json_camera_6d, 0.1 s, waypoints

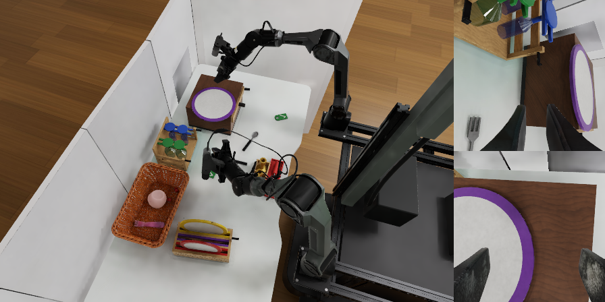R -36 -316 1253, -59 46 66, 15 -74 65, 68. L -44 6 1112, -42 -45 79, 10 -89 -45, 17. Camera 1107, 0 -52 -85
{"right": {"position": [-0.036, -0.316, 1.253], "rotation": [-0.795, -0.482, -0.368, 0.148, -0.743, 0.653], "gripper": 0.068}, "left": {"position": [-0.044, 0.006, 1.112], "rotation": [-0.903, 0.105, -0.416, 0.103, -0.887, -0.450], "gripper": 0.017}}

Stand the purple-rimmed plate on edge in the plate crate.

{"right": {"position": [-0.035, -0.316, 1.252], "rotation": [-0.796, -0.479, -0.370, 0.146, -0.746, 0.650], "gripper": 0.067}, "left": {"position": [-0.047, -0.035, 1.136], "rotation": [-0.929, 0.157, -0.336, 0.091, -0.783, -0.616], "gripper": 0.017}}
